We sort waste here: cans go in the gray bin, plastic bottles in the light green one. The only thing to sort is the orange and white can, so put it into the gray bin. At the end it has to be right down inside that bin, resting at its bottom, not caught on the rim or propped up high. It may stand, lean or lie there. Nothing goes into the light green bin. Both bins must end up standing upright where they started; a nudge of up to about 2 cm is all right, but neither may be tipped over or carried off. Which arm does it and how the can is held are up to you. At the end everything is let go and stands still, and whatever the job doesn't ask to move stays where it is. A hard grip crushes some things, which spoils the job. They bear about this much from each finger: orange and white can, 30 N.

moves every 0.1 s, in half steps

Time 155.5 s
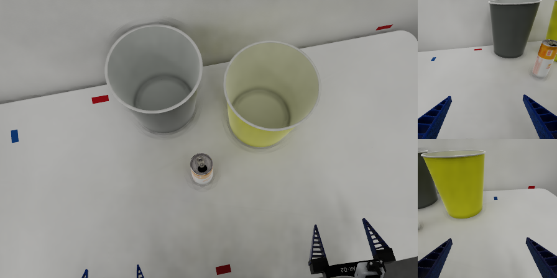C575 R571726268487521597599502513104e585657156 L452725245491526596600502509103e463657132

L511500518494506499500
L521500539488514500500
L530492555486518499500
L533490560484520499500
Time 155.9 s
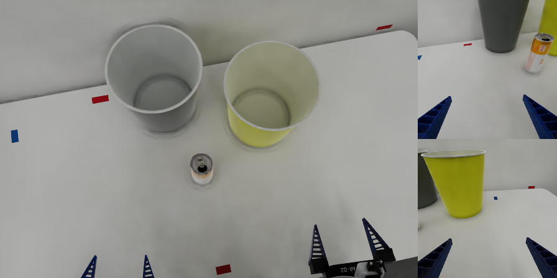C575 R571726268487521597599502513104e585657156 L456726252500536593600502499103e458660133

L534488562484520499500
L536488562484520501500
L539490561483518503500
L539490561485518503500
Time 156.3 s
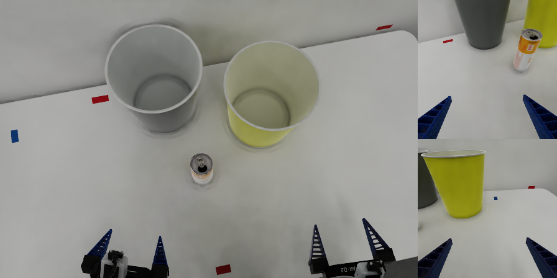C575 R571726268487521597599502513104e585657156 L464726263512549586599502486103e451669141

L543488560485516501500
L543490558485516501500
L547488559487516502500
L548490557487516504500
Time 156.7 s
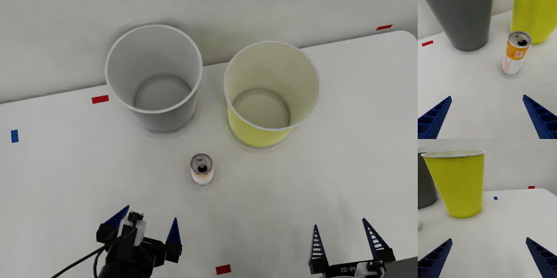C575 R571726268487521597599502513104e585657156 L472726274520559578597501474103e446683156

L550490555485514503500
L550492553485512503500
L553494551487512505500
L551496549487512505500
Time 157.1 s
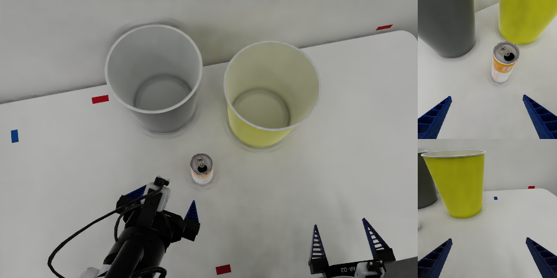C575 R571726268487521597599502513104e585657156 L482725284524569569594501466103e446694178

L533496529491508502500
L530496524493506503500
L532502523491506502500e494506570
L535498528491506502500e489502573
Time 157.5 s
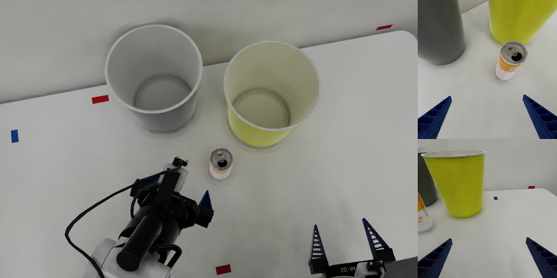C575 R571726268487521597599502513104e585657156 L489725289526573563592500462103e447697192

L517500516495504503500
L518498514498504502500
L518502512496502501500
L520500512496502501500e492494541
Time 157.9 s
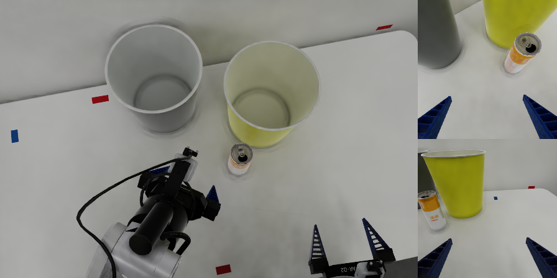C575 R571726268487521597599502513104e585657156 L493725292527575560592500460103e447697200

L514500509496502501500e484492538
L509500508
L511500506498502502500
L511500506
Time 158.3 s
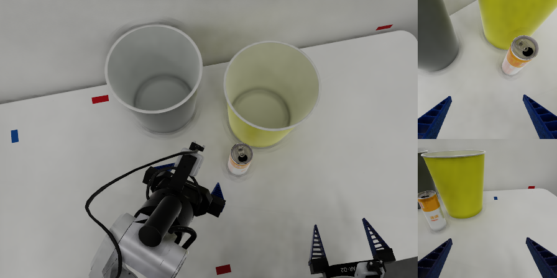C575 R571726268487521597599502513104e585657156 L495725293527577558591500459103e446696205

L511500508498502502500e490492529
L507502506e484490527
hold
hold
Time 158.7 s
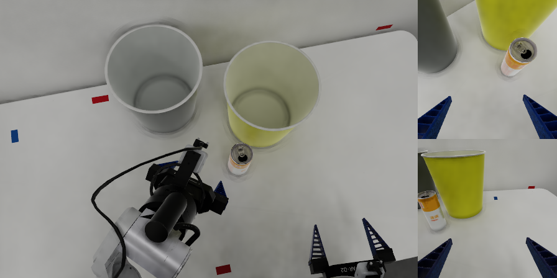C575 R571726268487521597599502513104e585657156 L496725294526577558591500458103e444695208

hold
hold
L521500508498502502476
L541498519496506501476
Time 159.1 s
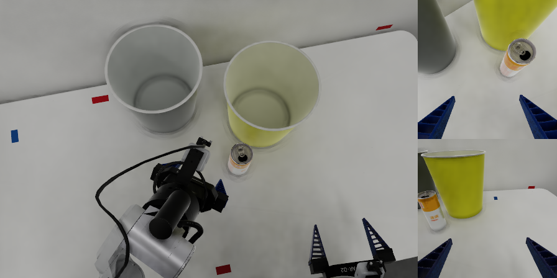C575 R571726268487521597599502513104e585657156 L497725295526578557591500458093e445695210

L556498526496510501487
L558500526493512503500e516480573
L562502527493514505500e512472580
L557504530493516507500
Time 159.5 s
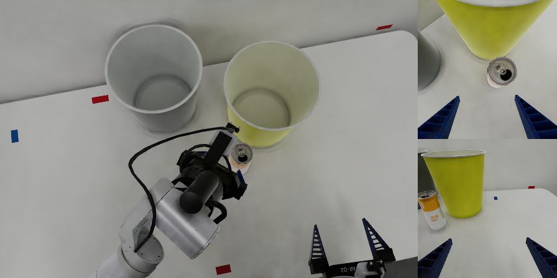C575 R571726268487521597599502513104e585657156 L511725301530581550586499449080e450691225

L556514528490520508500
L550520526488524510500
L536534522490518508500e505462558
L523542519493512505500e493468544
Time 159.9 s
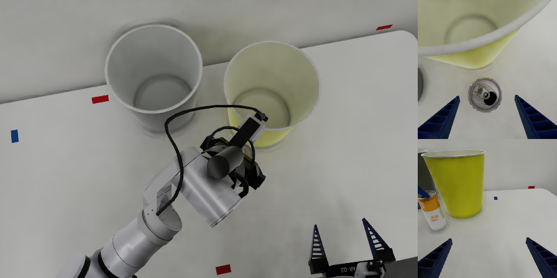C575 R571726268487521597599502513104e585657156 L520730305533586540578499438080e454686236

L505546513497506505485
L506538511500502502485
L505522503500502500471
L500508500500500502478e487486514
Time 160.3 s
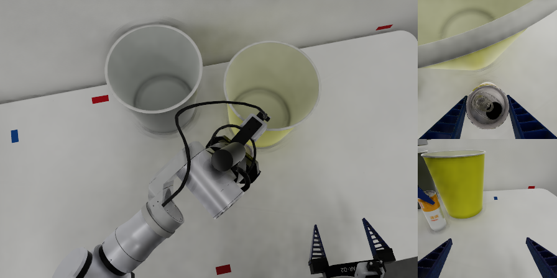C575 R571726268487521597599502513104e585657156 L521736307532587538577499436054e454684238

L500500498500500500488e482482517
L498498500500502502493
L496476497500498500493
L495456497500494500493
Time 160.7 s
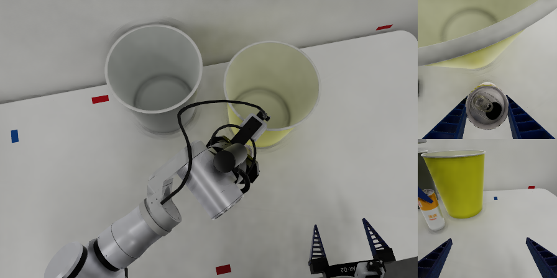C575 R571726268487521597599502513104e585657156 L521735307531587538577500437052e452682240

L486428491502492500490
L476410487502492500490e467468524
L470402488502490498504e462460529
L463400492502490500500
